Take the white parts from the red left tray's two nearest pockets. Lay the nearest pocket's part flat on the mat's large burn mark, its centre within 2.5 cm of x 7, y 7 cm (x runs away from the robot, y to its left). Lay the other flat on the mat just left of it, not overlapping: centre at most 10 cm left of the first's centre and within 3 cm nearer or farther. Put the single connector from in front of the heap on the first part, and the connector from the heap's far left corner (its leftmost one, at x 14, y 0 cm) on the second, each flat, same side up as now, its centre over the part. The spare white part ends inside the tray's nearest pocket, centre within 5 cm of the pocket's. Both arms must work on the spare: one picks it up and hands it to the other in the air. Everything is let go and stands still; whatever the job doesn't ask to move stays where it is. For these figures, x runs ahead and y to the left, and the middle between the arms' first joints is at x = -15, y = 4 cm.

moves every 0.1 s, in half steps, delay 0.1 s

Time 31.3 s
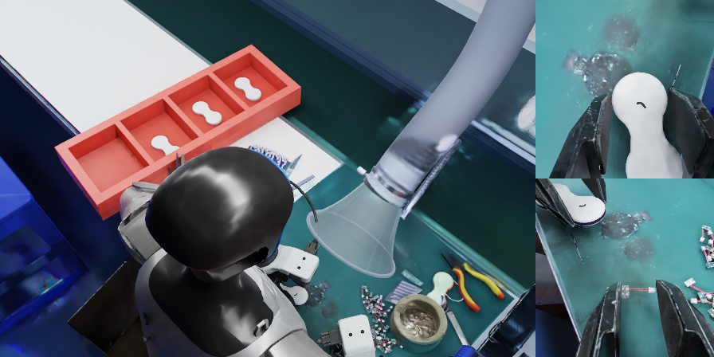C553 R531740344480554581597501524022e522698268 L516743360550582471453498412037e452697383

L564502522
L551506520
L542506512501500493490
L530504507501500493490
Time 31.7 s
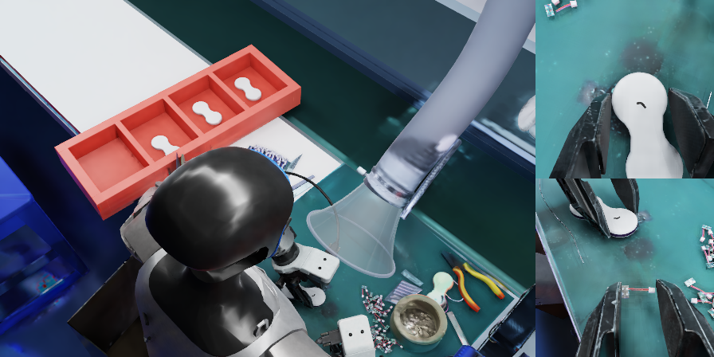C553 R531741344480554581597501524022e522698268 L524746361548582469450496413037e460698384

L528498506501500493490
L517496509
L511494509
L507494510
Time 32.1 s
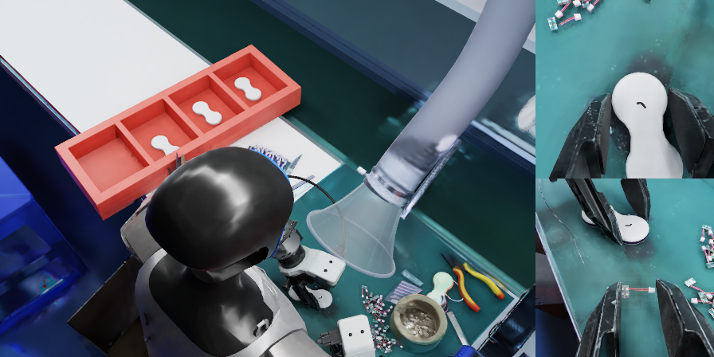C553 R531741344480554581597501524022e522698268 L527747361550581468449498414037e462699383

L507494510
L507494510
L507494510
L507494510
L507494510
L507492510501498499514
L507490510500498497511
L507490510500498497532
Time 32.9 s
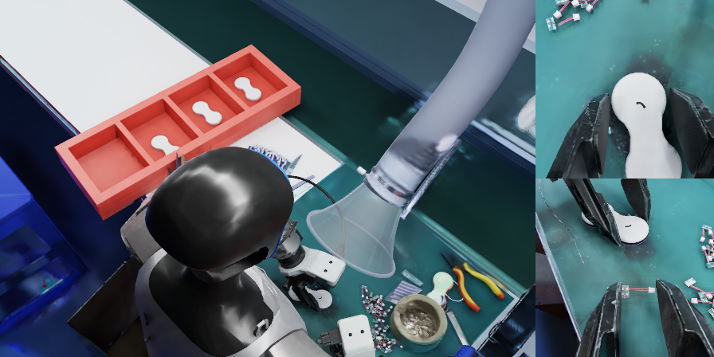C553 R531741344480554581597501524022e522698268 L526747361549581468449497414047e462699383

L508490511503498497525
L508490511503496497515
L508490511
L507490510
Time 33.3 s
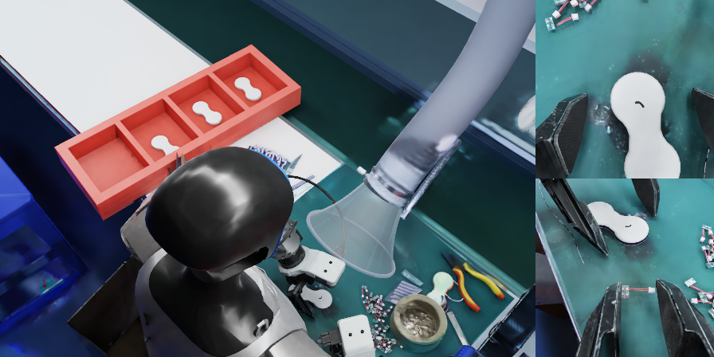C553 R531741344480554581597501524022e522698268 L526747361549581468449497414071e462699383

L508490509
L507492504
L497490503
L484488504
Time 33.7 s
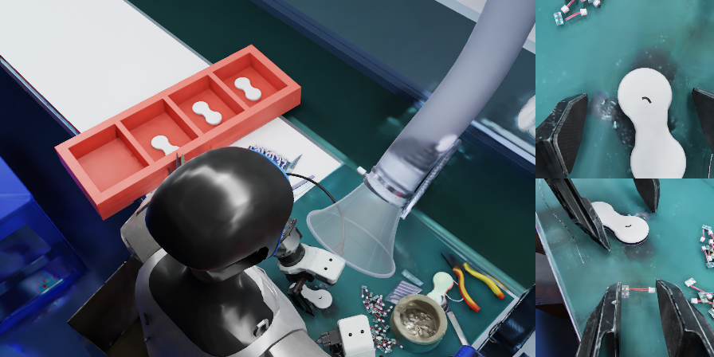C553 R531741344480554581597501524022e522698268 L526747363550582470451498413071e460698383

R493500507501498501500 L460484508500498497500
R486500517503494500500 L445480510
R469500534506490503500 L436478510499498496500
R456502546507486504500 L439474510499498493500
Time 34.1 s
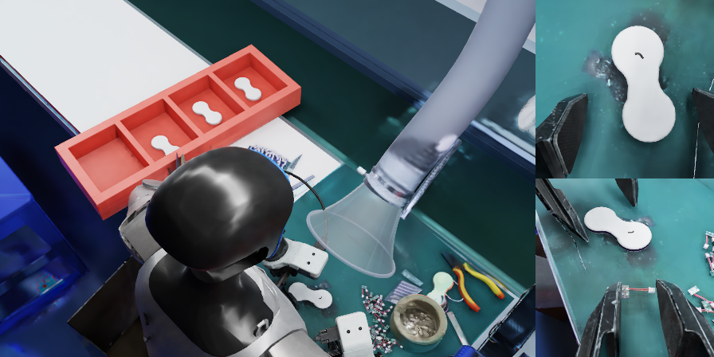C553 R529740348477552582596500527022e522699271 L516746366549583472453499412071e451695384

R447504555507482504500 L448470518497490486500
R443506556508480503500 L456468529499482479500
R446508553507482504500 L477462551500470475500
R449508551507484504500 L493456569503462475500
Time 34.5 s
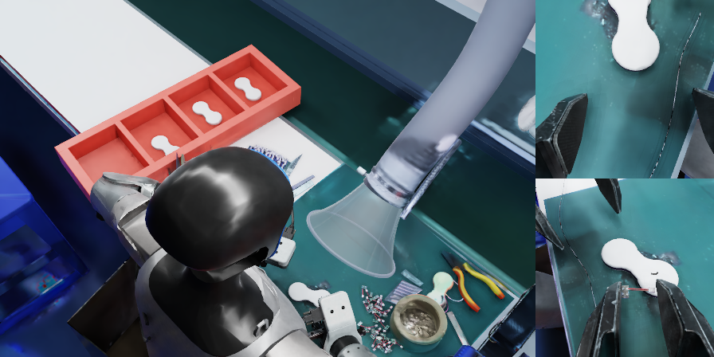C553 R521740358468547582593501536022e523703278 L504743371557579478463501407071e438688382

R459510544504490501500 L508450602506450480500
R469512537501494501500 L512450626509440486500
R480510525 L505450650507430490494
R489508517 L488456658506422494494
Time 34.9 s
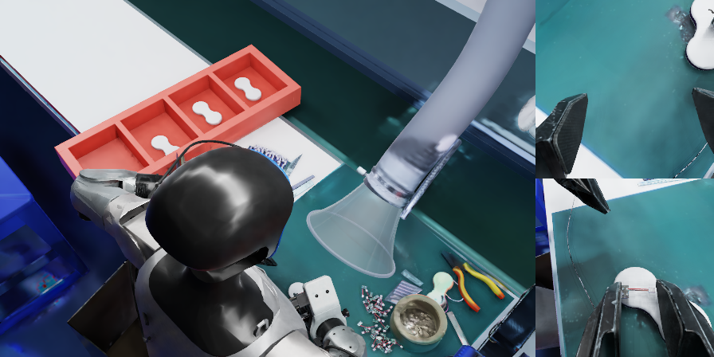C553 R516742365464545582592501540022e522706283 L506736387567574498490507401070e433685380

R493504507 L471458664506416494492
R494500503 L460460664503412494495
R494498503 L443462661501408493494
R496498501 L430466657500406492500
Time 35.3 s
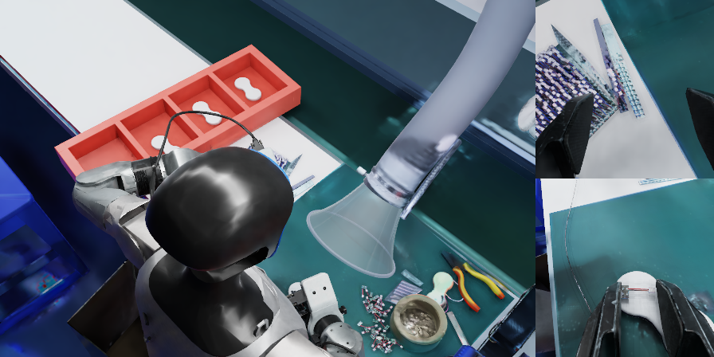C553 R515743366464546581592501540022e522706285 L501729414561572533538510408062e434686381

R496498501 L410472645499402493493
R497498503 L397476638496400493495
L381488618490396493493
L369498601487394493495e544524513
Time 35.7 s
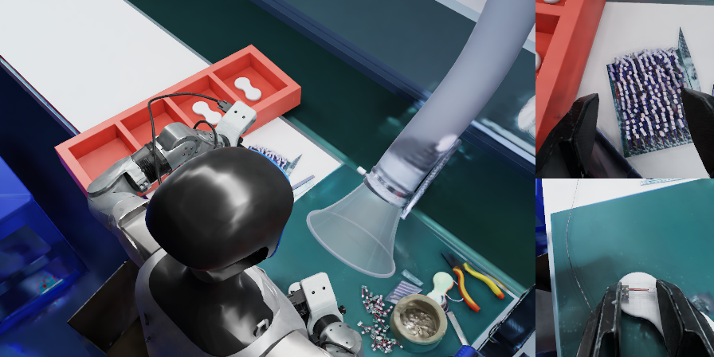C553 R515743366463545581591501541022e522706285 L485725442531570564587507451053e440690382

L364508573484392493494e544522510
L361512556482392493500
L367512533482398493500
L378512516482404490500
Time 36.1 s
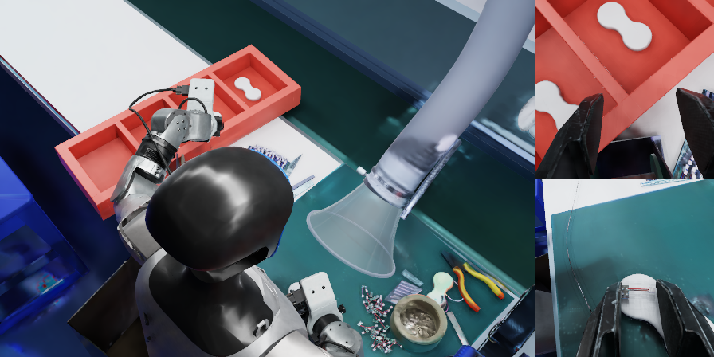C553 R514743366463545581591501541022e522706285 L465726452496575566600502504048e446692384

L401512500483420491500
L421510494484434493500
L445510493490452496500
L456506493493462499500
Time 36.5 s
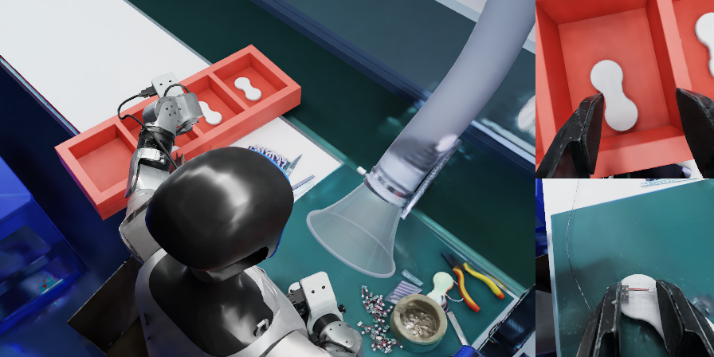C553 R514743366463545581591501541022e522706285 L449729453472582550587501548048e451691387

L469498497497476500500
L479494501499484501500
L487490504501492501500
L491488506
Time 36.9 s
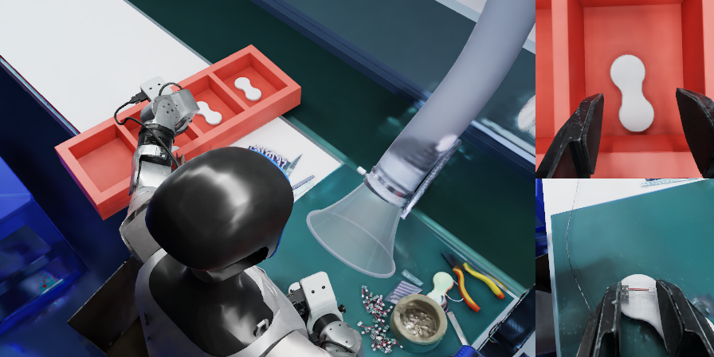C553 R514743366463545581591501541022e522706285 L445730451467585542580501560048e452690388

L493488507
L496488507
L496490507
L497492506
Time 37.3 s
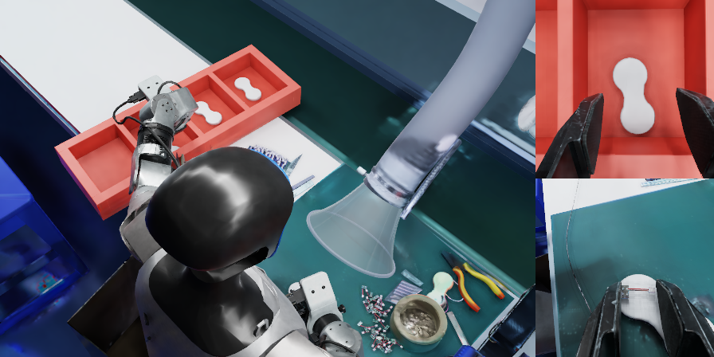C553 R514743366463545581591501541022e522706285 L444730452466584542579501562048e452689389

L499494504
hold
hold
hold
